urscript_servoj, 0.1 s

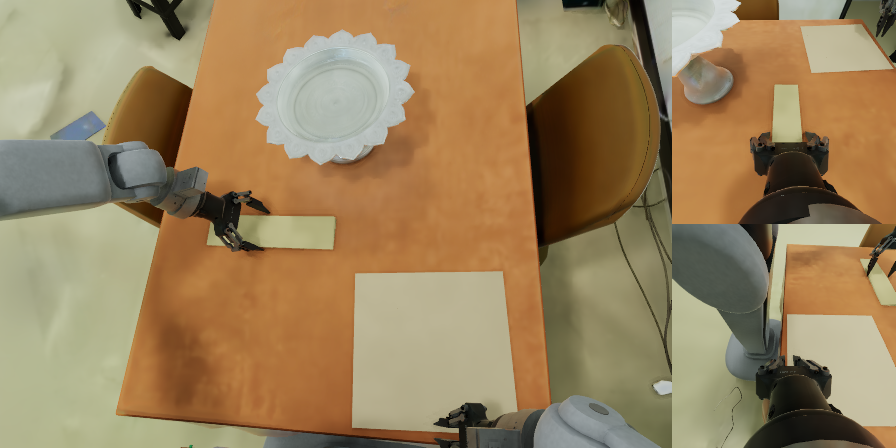R joints 37 -7 -132 130 5 -11 -33, 117 -207 33, -2 50 -87, 100 5 0, 19. L joints -30 -57 124 -79 -68 -8 31, 472 151 12, 0 -49 -87, -100 0 0, 84. Camera 159 -186 849, 36 20 -91, 8 -98 -18
servoj([0.6525, -0.1261, -2.2994, 2.2609, 0.0901, -0.1838, -0.5711]) # right
rq_move(208) # right
servoj([-0.5238, -0.9893, 2.1660, -1.3856, -1.1833, -0.1447, 0.5382]) # left
rq_move(44) # left

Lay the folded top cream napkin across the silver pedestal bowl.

rq_move(204) # right
servoj([-0.5124, -0.9943, 2.1631, -1.3785, -1.1858, -0.1441, 0.5321]) # left
rq_move(42) # left
